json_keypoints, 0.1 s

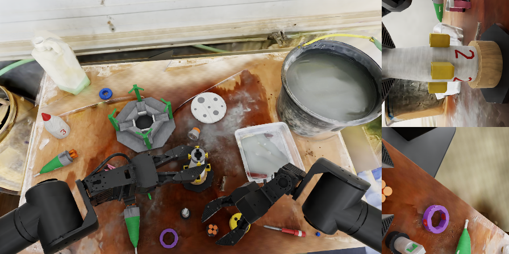R 195 -66 45, -35 61 -71, 86 50 0, 58. L 356 -41 147, 26 -93 -25, 96 27 0, 34. Camera 155 -5 761, 44 -3 -90, -7 -100 0
{"right": {"points": [237.7, -139.9, 130.2, 161.8, -85.9, 45.2, 228.9, -46.9, 45.5]}, "left": {"points": [325.6, 71.4, 177.0, 382.3, -33.5, 146.6, 330.3, -47.8, 146.9]}}

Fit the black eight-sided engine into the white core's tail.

{"right": {"points": [236.2, -136.3, 122.7, 159.7, -82.2, 38.1, 227.6, -42.9, 38.2]}, "left": {"points": [325.7, 71.4, 176.9, 366.1, -37.9, 146.6, 346.8, -43.3, 146.7]}}
